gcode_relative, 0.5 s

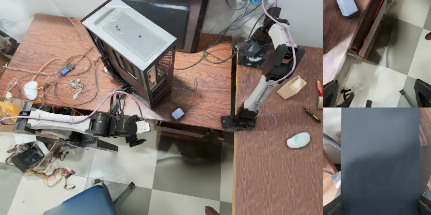R 448 -666 156, 33 -36 -87, -74 -67 0, 57. L -35 82 165, 5 -56 -82, -99 -13 3, 89. Camera -192 -10 959, 32 -2 -95, -10 -99 -1

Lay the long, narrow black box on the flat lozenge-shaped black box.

T1 G91 G1 X0.1 Y0.7 Z-0.4 A0.0 B0.0 C0.0 S16.4
T2 G91 G1 X0.0 Y0.0 Z0.0 A0.0 B0.0 C0.0 S89.2
